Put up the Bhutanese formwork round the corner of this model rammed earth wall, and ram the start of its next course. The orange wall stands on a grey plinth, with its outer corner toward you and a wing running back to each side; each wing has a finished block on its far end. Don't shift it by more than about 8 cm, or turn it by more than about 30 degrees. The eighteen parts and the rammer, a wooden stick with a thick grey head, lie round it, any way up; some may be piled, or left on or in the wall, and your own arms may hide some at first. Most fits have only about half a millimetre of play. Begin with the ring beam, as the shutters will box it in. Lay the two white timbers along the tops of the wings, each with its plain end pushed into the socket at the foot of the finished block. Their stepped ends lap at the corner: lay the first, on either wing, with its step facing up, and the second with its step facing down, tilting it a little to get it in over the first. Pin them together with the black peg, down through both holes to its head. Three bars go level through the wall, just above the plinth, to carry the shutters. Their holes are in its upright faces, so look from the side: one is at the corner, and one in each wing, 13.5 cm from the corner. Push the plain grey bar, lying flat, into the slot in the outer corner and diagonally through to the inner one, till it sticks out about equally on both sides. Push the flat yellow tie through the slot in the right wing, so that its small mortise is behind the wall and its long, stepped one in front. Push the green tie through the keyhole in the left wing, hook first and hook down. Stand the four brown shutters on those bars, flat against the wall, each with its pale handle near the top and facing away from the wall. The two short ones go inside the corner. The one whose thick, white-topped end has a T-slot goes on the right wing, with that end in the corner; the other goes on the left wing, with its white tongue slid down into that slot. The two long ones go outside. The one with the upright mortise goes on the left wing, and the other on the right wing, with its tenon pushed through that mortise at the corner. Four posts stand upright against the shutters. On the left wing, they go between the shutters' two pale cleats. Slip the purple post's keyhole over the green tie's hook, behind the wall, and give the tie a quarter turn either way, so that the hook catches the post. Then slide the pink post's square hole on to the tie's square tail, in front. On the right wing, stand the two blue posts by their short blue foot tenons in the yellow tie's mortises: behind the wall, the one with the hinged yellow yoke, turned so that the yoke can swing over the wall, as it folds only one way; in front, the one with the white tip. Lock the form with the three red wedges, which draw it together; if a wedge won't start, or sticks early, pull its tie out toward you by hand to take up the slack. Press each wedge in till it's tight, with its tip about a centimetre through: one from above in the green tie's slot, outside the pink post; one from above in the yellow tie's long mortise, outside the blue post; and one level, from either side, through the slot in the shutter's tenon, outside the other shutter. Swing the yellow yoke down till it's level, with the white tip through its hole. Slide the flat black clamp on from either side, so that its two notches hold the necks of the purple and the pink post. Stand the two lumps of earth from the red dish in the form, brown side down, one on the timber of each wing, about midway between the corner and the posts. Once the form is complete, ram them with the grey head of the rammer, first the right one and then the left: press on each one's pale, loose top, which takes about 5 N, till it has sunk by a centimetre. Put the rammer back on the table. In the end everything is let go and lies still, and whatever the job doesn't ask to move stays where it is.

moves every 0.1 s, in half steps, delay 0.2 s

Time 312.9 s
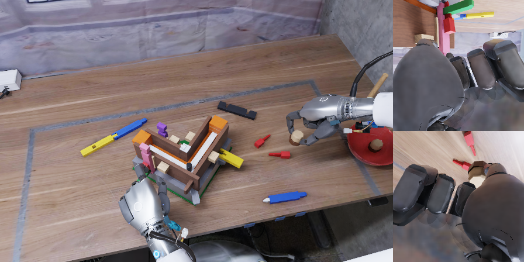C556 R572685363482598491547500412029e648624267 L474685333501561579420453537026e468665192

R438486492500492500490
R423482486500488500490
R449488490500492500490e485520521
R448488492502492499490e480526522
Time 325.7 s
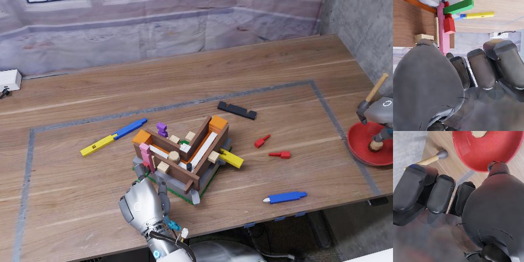C556 R629688371529594519526511404041e650627245 L474685333501561579420453537026e468665192

R546520505500504492500
R534518502499502494500
R524514502
R518516500
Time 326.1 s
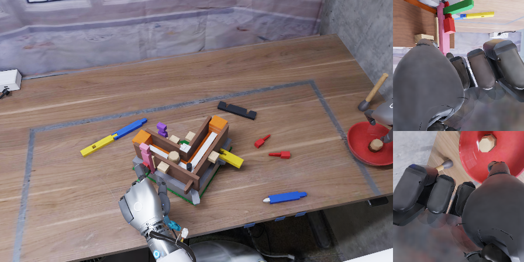C556 R637691373534592519524511404041e650626246 L474685333501561579420453537026e468665192

R516516502501500496500
R516516502
R512516501
R515516499
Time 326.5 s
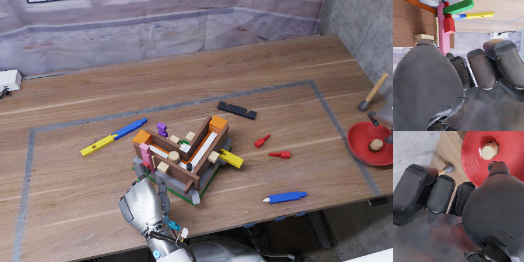C556 R640693373536591519525511404042e650626246 L474685333501561579420453537026e468665192

R514514501499500498500
R512512501
R506506501
R504504499
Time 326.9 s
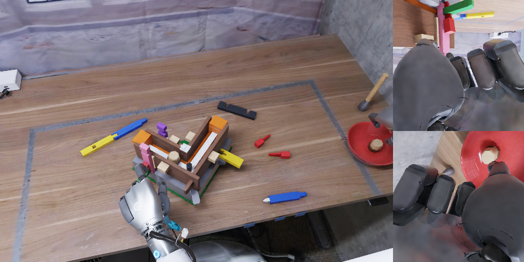C556 R642695374536591519525511404042e650626246 L474685333501561579420453537026e468665192

R504502499
R504504499
R504502499
hold
hold
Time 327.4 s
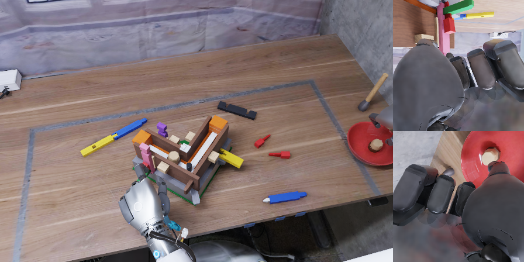C556 R643696374537591519525510404042e650626247 L474685333501561579420453537026e468665192

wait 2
R507526506493502496500
R514550509487506493500
R514562511483506494500
R512566511483506494500
R512552511489504495500
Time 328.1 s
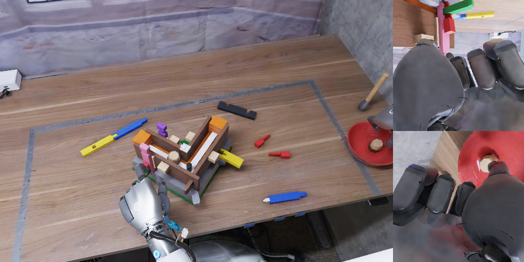C556 R645702375540591513523504403042e650626252 L474685333501561579420453537026e468665192

R509542506494502499500
R508534502
R508530500
R504520501500500500486
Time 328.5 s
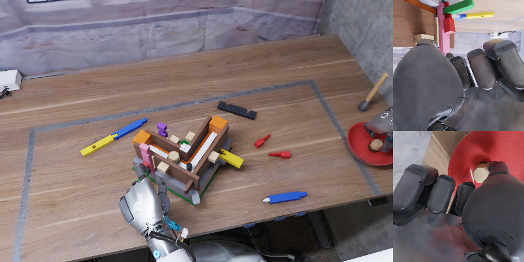C556 R647712376543590506521496402042e649625259 L474685333501561579420453537026e468665192

R500510502500500500486
R498504501500500500466
R499502498500500500472
R499480496500500500474
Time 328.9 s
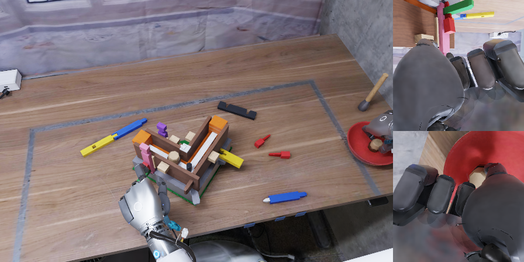C556 R648715377543590506521496402030e649626260 L474685333501561579420453537026e468665192

R499456498500500500474
R495440503501500502475
R495440505
R495464503
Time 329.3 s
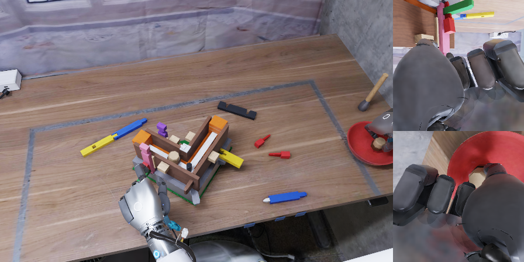C556 R648710376543590505520496402029e649625259 L474685333501561579420453537026e468665192

R495486503
R494498499
R494500499
R494500501
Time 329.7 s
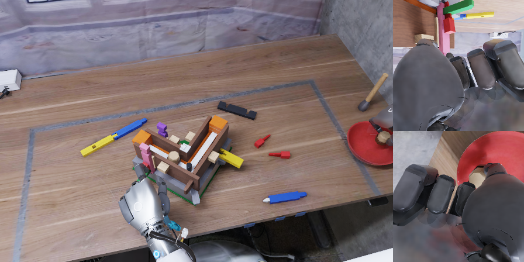C556 R648704376543590505520496402029e650623258 L474685333501561579420453537026e468665192

R494500501
R496500499
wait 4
R476486496501492502490
R454474493505484505490
R438470494508478508490
